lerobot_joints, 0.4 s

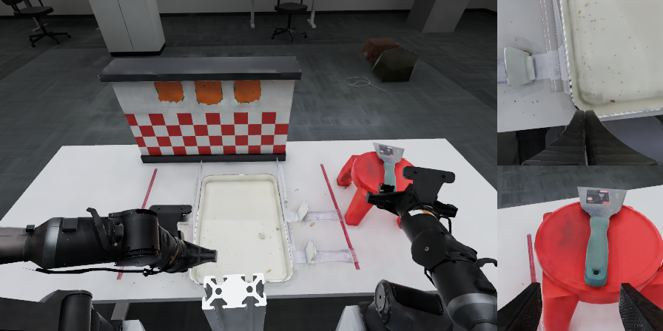R joints -18 34 -11 22 7 -24, 220 -361 205, 85 -25 -47, -28 -96 0, 56. L joints -70 65 -35 18 52 -78, 119 122 126, 28 -8 -96, -10 -99 5, 0. Camera -121 -4 637, 72 -4 -70, -5 -100 -1
{"right_j1.pos": -18.2, "right_j2.pos": 33.6, "right_j3.pos": -10.6, "right_j4.pos": 21.9, "right_j5.pos": 7.2, "right_j6.pos": -23.5, "right_grip.pos": 56, "left_j1.pos": -70.3, "left_j2.pos": 65.2, "left_j3.pos": -34.9, "left_j4.pos": 17.8, "left_j5.pos": 52.2, "left_j6.pos": -78.1, "left_grip.pos": 0}

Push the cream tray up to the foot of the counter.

{"right_j1.pos": -16.8, "right_j2.pos": 42.7, "right_j3.pos": -10.1, "right_j4.pos": 26.0, "right_j5.pos": -4.4, "right_j6.pos": -25.7, "right_grip.pos": 55, "left_j1.pos": -79.6, "left_j2.pos": 79.7, "left_j3.pos": -42.3, "left_j4.pos": 17.5, "left_j5.pos": 50.1, "left_j6.pos": -90.5, "left_grip.pos": 0}
